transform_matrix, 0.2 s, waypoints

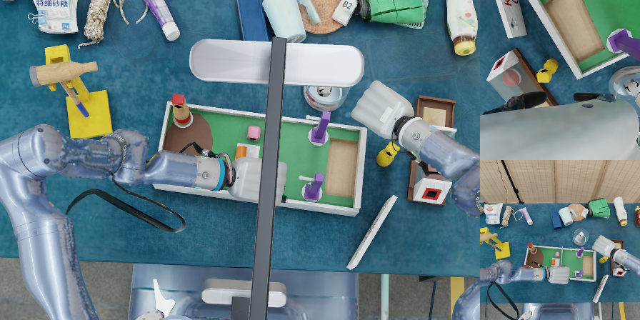R 438 -245 146, -1 -21 -98, 60 78 -17, 36, tips -7 93 119, -23 121 145, -25 79 89, -39 79 74, -58 82 68. L 307 -16 91, -5 1 -100, -9 -100 0, 40, tips 4 92 125, 24 125 145, 24 77 86, 39 75 74, 56 75 66. Camera 32 7 1244, 28 2 -96, 6 -100 0
right matrix: -0.797 0.605 -0.008 0.438 0.593 0.779 -0.205 -0.245 -0.118 -0.168 -0.979 0.146; gripper: 0.036; thumb: -0.007 0.093 0.119; index: -0.023 0.121 0.145; middle: -0.025 0.079 0.089; ring: -0.039 0.079 0.074; little: -0.058 0.082 0.068
left matrix: 0.994 -0.095 -0.054 0.307 -0.094 -0.996 0.006 -0.016 -0.055 -0.001 -0.999 0.091; gripper: 0.040; thumb: 0.004 0.092 0.125; index: 0.024 0.125 0.145; middle: 0.024 0.077 0.086; ring: 0.039 0.075 0.074; little: 0.056 0.075 0.066

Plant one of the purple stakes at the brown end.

right matrix: -0.745 0.667 -0.015 0.460 0.652 0.723 -0.230 -0.272 -0.142 -0.182 -0.973 0.140; gripper: 0.042; thumb: -0.007 0.094 0.119; index: -0.023 0.120 0.145
left matrix: 0.995 -0.087 0.048 0.338 -0.086 -0.996 -0.026 -0.029 0.050 0.022 -0.999 0.128; gripper: 0.036; thumb: 0.004 0.093 0.125; index: 0.024 0.124 0.145
